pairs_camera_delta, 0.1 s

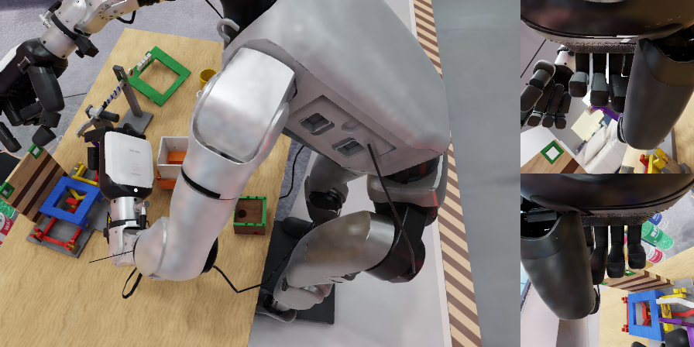R -375 -48 618, 21 97 -11, -97 22 10, 25, tips 6 95 210, -10 166 199, -14 79 131, -32 79 122, -51 87 115. L -296 -46 731, -46 -6 88, -30 95 -9, 14, tips -58 -102 196, -69 -159 185, -50 -79 119, -66 -78 108, -83 -83 96. Camera 879, 0 -49 -87

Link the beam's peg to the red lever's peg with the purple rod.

R: position x=+0 y=+0 z=+0 rotation rx=+0.0 ry=-0.1 rz=+0.1 grip=+4 index index_x=+0 index_y=-1 index_z=+0 | L: position x=-2 y=+1 z=-2 rotation rx=+0.0 ry=+0.1 rz=-0.1 grip=-14 thumb thumb_x=+0 thumb_y=+1 thumb_z=+0 index index_x=+0 index_y=+0 index_z=+0 middle middle_x=+0 middle_y=+0 middle_z=+0
